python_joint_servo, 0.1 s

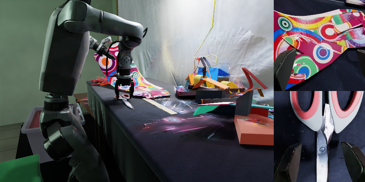R joints -95 -19 88 1 80 65 0, 203 19 23, 1 14 -99, 100 -5 0, 52. L joints -6 47 55 -41 2 87 -81, 221 296 188, 78 -25 -57, -27 -96 5, 82. Camera -11 -749 220, 33 92 -21, 94 -34 0
right.servo_j([-1.659, -0.331, 1.533, 0.016, 1.402, 1.142, -0.008])
right.gripper.move(0.052)
left.servo_j([-0.103, 0.828, 0.961, -0.720, 0.036, 1.510, -1.422])
left.gripper.move(0.082)

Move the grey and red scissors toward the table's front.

right.servo_j([-1.640, -0.324, 1.553, 0.037, 1.375, 1.124, -0.006])
